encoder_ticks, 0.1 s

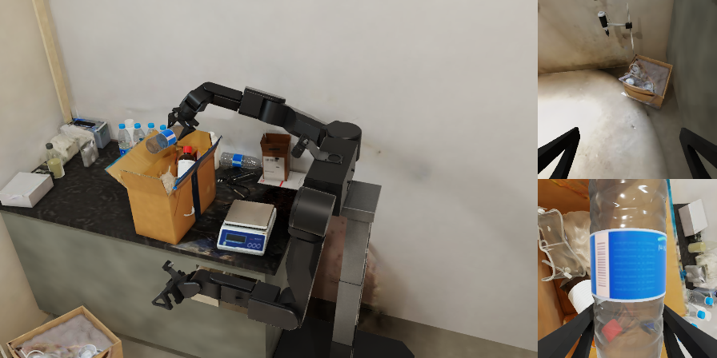R joints -89 29 65 -48 -46 58 53, 780 -215 373, 53 26 -81, 85 -25 47, 59. L joints 7 -8 0 86 -1 1 -35, 614 274 24, 84 11 -52, 3 -99 -16, 99. Torso joints 20. Base. Camera -108 1257 1301, 26 -78 -56, -95 -32 0
1039,2381,2788,1505,1529,2713,2645,59,2124,1953,2046,3027,2039,2059,1649,99,20,0,0,2048

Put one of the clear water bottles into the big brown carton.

1036,2303,2827,1608,1654,2781,2490,54,2124,1953,2046,3027,2039,2059,1649,99,20,0,0,2048
